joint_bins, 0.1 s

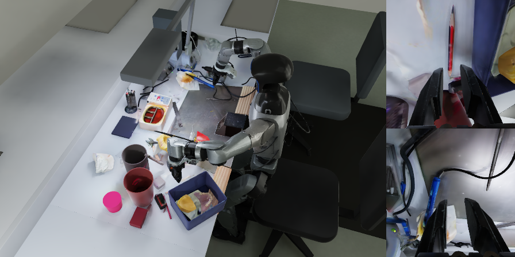R joints -85 -82 90 19 -86 -62 -13, 287 -304 65, 22 4 -98, -16 99 0, 19. L joints -94 73 -105 26 4 -40 -74, 278 291 55, -8 24 -97, -65 73 24, 18. Camera 12 896 1125, 20 -62 -76, -95 -31 0

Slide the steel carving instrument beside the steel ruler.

128 132 126 127 133 125 135 57 128 128 128 128 128 128 128 52
